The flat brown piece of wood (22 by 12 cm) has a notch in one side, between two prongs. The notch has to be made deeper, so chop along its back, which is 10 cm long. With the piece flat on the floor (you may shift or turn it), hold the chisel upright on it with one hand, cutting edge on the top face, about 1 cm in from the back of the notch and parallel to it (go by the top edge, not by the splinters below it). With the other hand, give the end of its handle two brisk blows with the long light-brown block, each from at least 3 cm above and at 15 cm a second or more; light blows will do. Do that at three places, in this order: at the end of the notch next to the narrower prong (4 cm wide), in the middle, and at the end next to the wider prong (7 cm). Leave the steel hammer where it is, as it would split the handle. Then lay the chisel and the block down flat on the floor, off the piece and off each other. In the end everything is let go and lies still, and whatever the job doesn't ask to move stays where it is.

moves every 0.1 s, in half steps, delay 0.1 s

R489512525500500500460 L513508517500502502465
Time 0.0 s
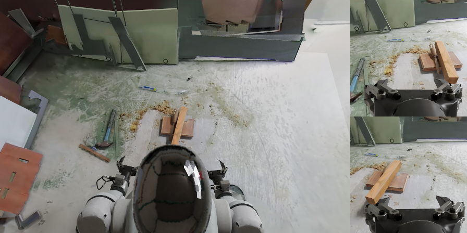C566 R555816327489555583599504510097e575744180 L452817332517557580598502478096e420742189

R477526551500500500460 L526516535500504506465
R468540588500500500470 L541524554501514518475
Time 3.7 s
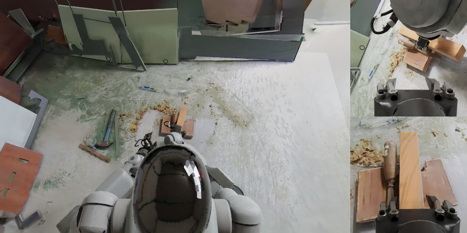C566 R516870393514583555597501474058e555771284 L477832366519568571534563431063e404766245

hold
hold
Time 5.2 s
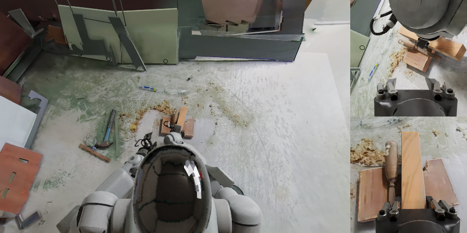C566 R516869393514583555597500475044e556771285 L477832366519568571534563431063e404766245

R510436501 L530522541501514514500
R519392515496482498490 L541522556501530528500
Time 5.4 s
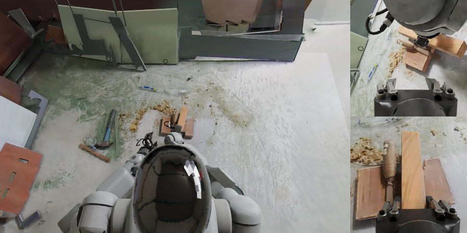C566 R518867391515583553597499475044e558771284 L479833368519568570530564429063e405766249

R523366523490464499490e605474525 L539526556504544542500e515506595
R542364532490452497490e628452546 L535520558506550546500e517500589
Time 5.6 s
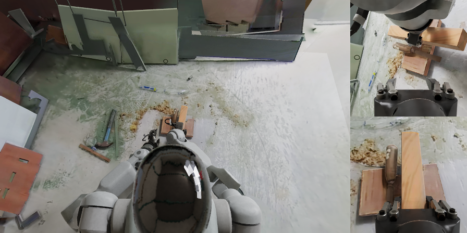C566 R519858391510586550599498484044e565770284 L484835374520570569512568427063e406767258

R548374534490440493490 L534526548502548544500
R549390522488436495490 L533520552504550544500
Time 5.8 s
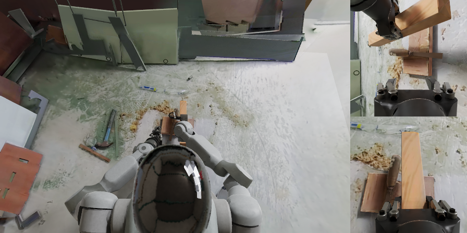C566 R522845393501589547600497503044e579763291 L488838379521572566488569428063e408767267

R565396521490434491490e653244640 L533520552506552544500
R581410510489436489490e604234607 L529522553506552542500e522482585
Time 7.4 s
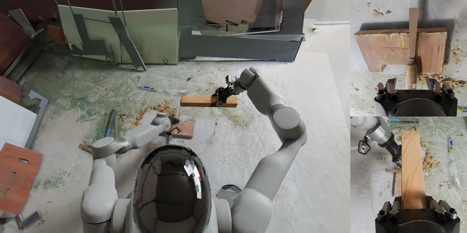C566 R556793402450587503507501600044e606688319 L507857406524584548404515522063e430750315

R492492502 L502496504
R492492502 L500496504
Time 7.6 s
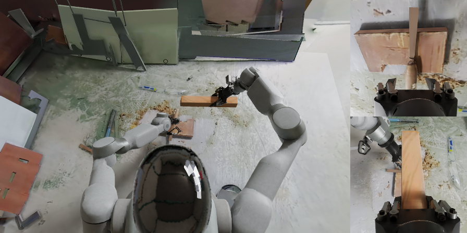C566 R556793402450587503507501600044e606688319 L507856406524584548404515522063e430750315

R492492502 L500496504
R492494502
R494496502
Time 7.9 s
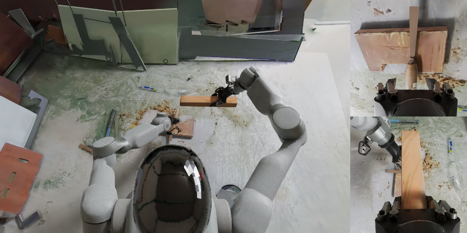C566 R556792402450586503507500600044e605688319 L507856406524584548404515522063e430750316

hold
hold
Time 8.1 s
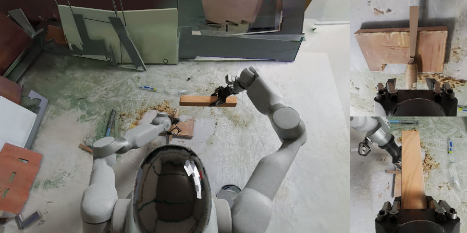C566 R555792402450586503506500600044e605687319 L507856406524584548404515522063e430750316

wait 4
L502520504
L505538510500502498500
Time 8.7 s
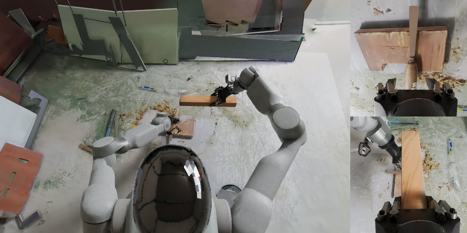C566 R555792402450586503506500600044e605687319 L507856407524584548404515522063e431750316

L505552510
L497558512
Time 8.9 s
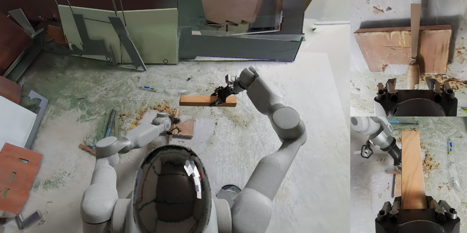C566 R555792402450586503506500600044e605687319 L509861409526583549404516523063e435751316

L498548508
L494538504
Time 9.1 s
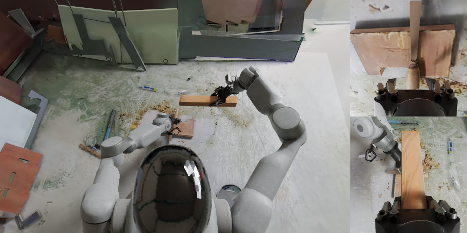C566 R555792402450586503506500600044e605687319 L509866410526584548404516523063e440752316

L494524502
L496518498
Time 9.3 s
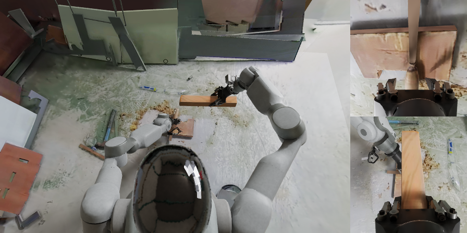C566 R555792402450586503506500600044e605687319 L509868410526584548404516523063e443752316

L500510496
L502506496
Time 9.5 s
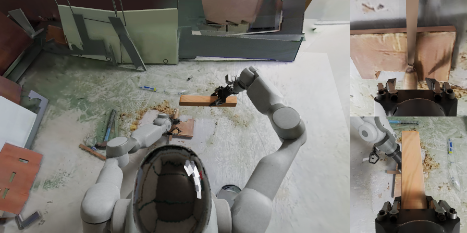C566 R555792402450586503506500600044e605687319 L508869411525584548404516523063e444752316

L502504496
L502504496
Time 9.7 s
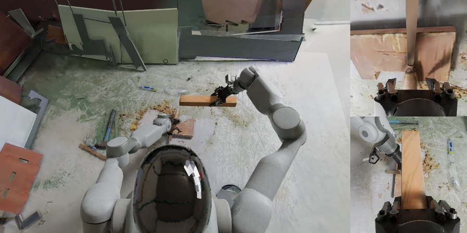C566 R555792402450586503506500600044e605687319 L508869410525584548404516523063e444752316

L502504496
L502504496
L502504496
L502502496
hold
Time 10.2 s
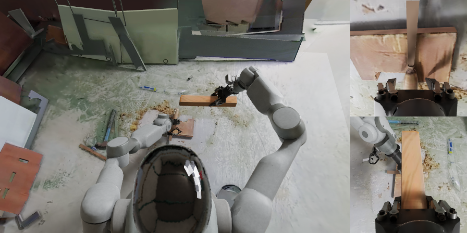C566 R555792402450586503506500600044e605687319 L509869410525584548404516523063e444752316

hold
hold
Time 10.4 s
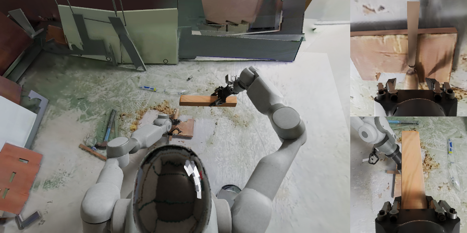C566 R555792402450586503506500600044e605687319 L509869410525584548404516523063e444752316

hold
L500500500498500498460
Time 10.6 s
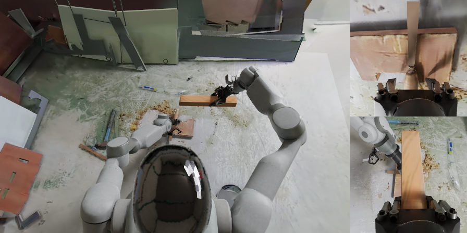C566 R555792402450586503506500600044e605687319 L509869410525584548404516523063e444752316

L500500500498500498460
L498500502500498500460
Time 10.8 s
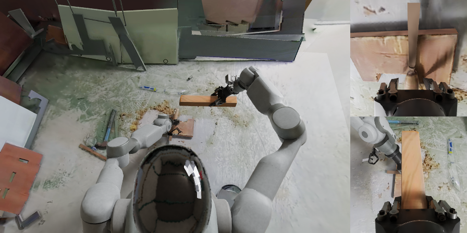C566 R555792402450586503506500600044e605687319 L509869410526584547404516523042e444752316

L500498502500498500467
L500498502500500500472
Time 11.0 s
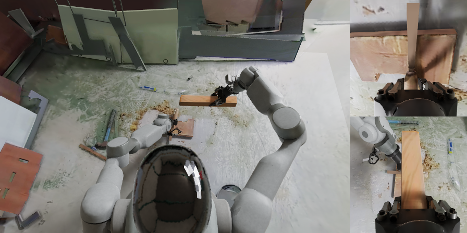C566 R555792402450586503506500600044e605687319 L508869410525584548404516522029e444752316

L502498502500500498472
L502500502500500498472
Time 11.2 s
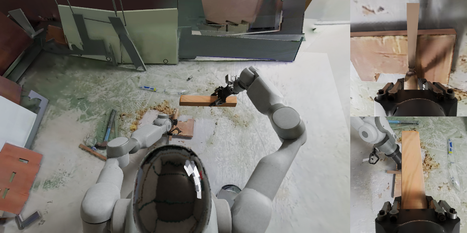C566 R555792402450586503506500600044e605687319 L509869410526584547404517523029e444752316

L492470494
L483440485
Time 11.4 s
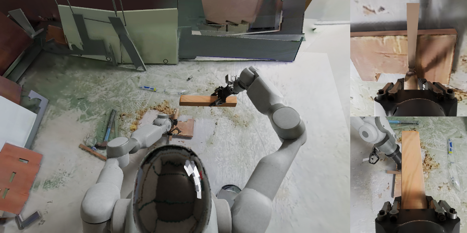C566 R555792402450586503506500600044e605687319 L508868409525584547404516522029e440752316

L460424458496480500490
L449422433490462499490
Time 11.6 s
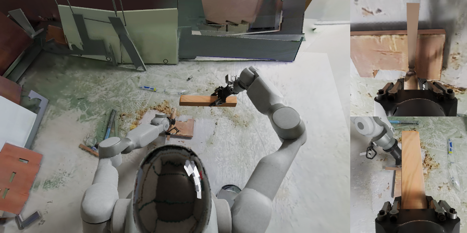C566 R555792402450586503506500600044e605687319 L500861407519585548402514514029e431752314

L448442413490452497490
L438456415492446498490
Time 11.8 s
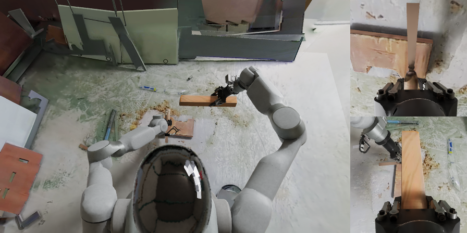C566 R555792402450586503506500600044e605687319 L495856401513587548401515500029e424753311

L431476407492446500490
L423484410496446502490
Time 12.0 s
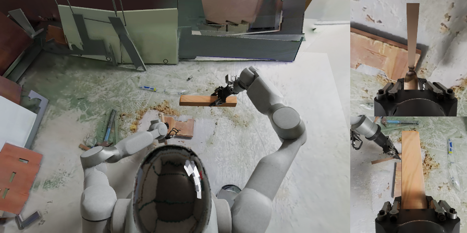C566 R555792402450586503506500600044e605687319 L487853392502588547403514479029e418755305

L417498408498446502490
L417506408500448502490
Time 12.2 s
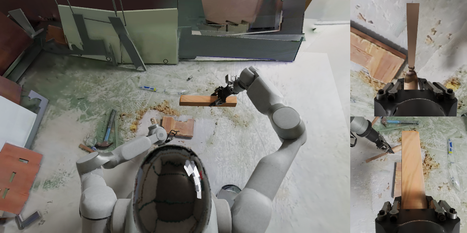C566 R555792402450586503506500600044e605687319 L478852383492589545409512460029e414757299

L415518412504446504490
L416526414506444506490
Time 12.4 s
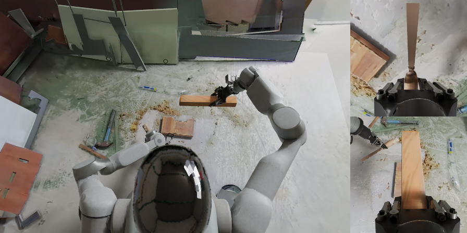C566 R555792402450586503506500600044e605687319 L466853372479588543422512438029e411760291

L420546414506446506490
L420558420510446505490
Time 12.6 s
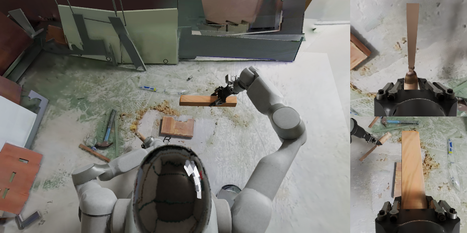C566 R555792402450586503506500600044e605687319 L460856365471587541433512427029e411762287

L437570437506464506490e524538427
L458574454502484504490e528538428
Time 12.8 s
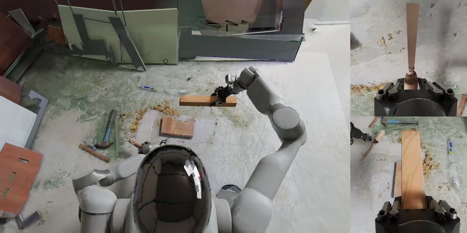C566 R555792402450586503506500600044e605687319 L451864356461584538447514416029e413766279

L475560473500492500490
L481546485
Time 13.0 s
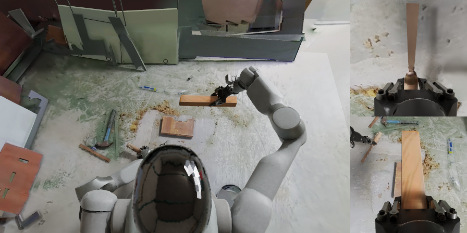C566 R555792402450586503506500600044e605687319 L449869354460584537449514415029e414768275

L494528498e527518471
L498520496e528520465
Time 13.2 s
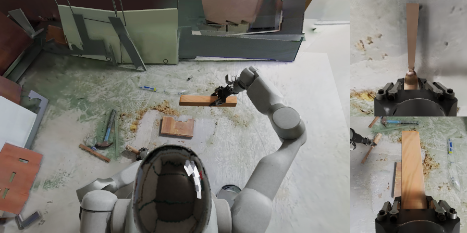C566 R555792402450586503506500600044e605687319 L447873354460584537450514415029e417770272

L500512494
L496504500
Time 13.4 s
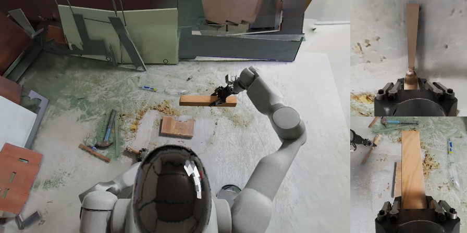C566 R555792402450586503506500600044e605687319 L448875353460584537450514414029e419771270

hold
hold
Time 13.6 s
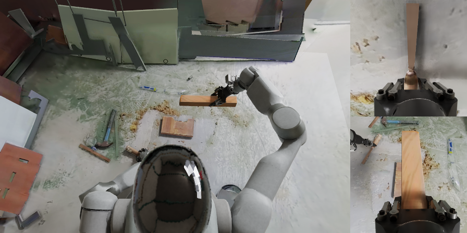C566 R555792402450586503506500600044e605687319 L447875353460584536451514414029e419772269

hold
L502500502500502500534
L502500500500502500534
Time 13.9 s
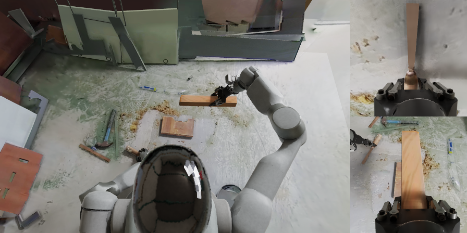C566 R555792402450586503506500600044e605687319 L447875353460584537450514414031e419772269

L500500500500500500530
L500500500500500500511
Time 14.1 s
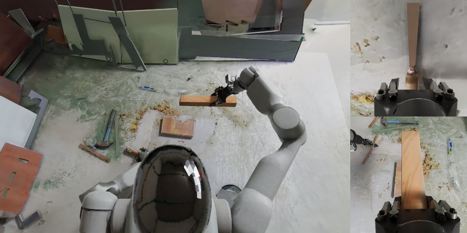C566 R555792402450586503506500600044e605687319 L447875353460584537450514415055e419772269

hold
hold
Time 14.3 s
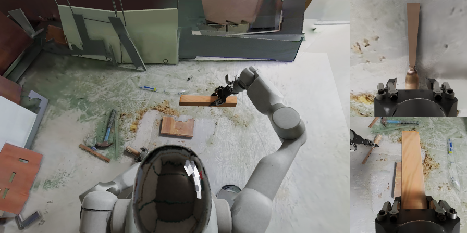C566 R555792402450586503506500600044e605687319 L447875353460584537450514415061e419772269

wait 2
L498490500492500490500
L498480500485502479500
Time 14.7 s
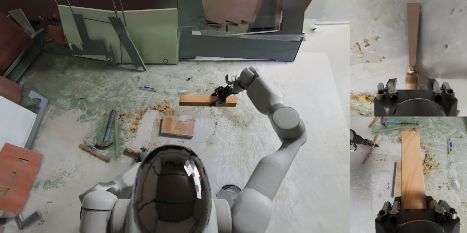C566 R555792402450586503506500600044e605687319 L448875352462585535450513414061e418771269

L490474508476502463500
L494480506465502450500e446474503
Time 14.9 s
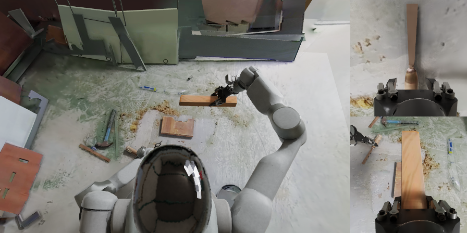C566 R555792402450586503506500600044e605687319 L449873351475593526450511414061e412769270

L487484513463502448500
L485488517465500450500
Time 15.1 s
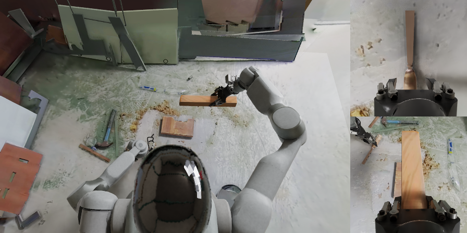C566 R555792402450586503506500600044e605687319 L449872351490598515451508413061e408767270

L479500511463500450500
L474506507462502452500
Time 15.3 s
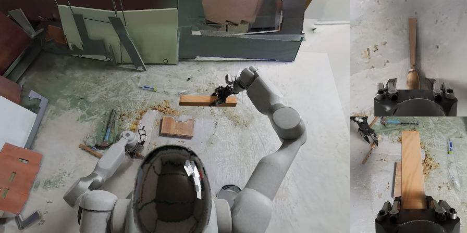C566 R555792402450586503506500600044e605687319 L450871352511599502451507413061e407765274

L472512505466500462500
L480516503470498469500
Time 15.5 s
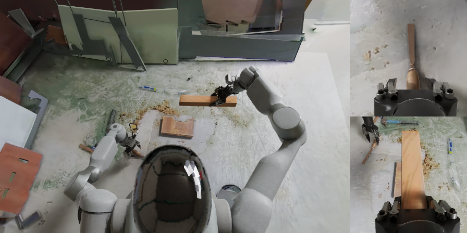C566 R555792402450586503506500600044e605687319 L448871353527596489450504413061e408763281

L488522497479498479500
L486524497485498487500e521480559
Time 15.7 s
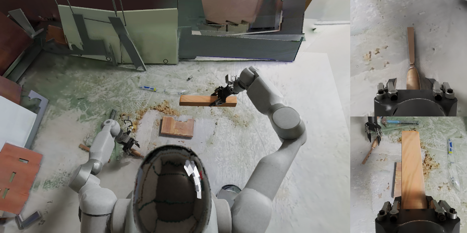C566 R555792402450586503506500600044e605687319 L447873354538590479450501413061e412761291

L490522495492498494500e508482540
L488518497
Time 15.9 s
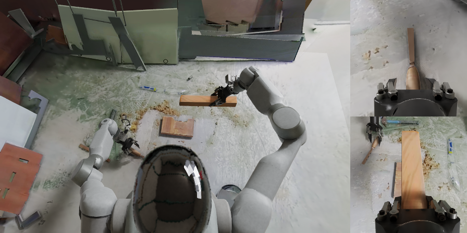C566 R555792402450586503506500600044e605687319 L447874354541588477451501413061e413760294

L498510496
hold
